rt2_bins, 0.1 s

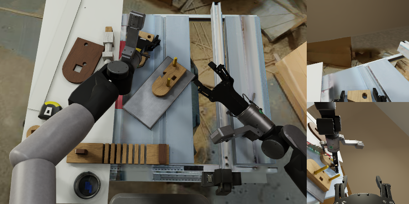R 506 -106 168, 71 70 8, 29 -39 87, 69. L 725 65 10, 83 -26 -50, -30 -95 0, 70. Camera 172 32 909, 33 0 -95, 1 -100 0

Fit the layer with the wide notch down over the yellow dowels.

0 128 128 128 128 128 128 0 128 128 128 128 128 128 15
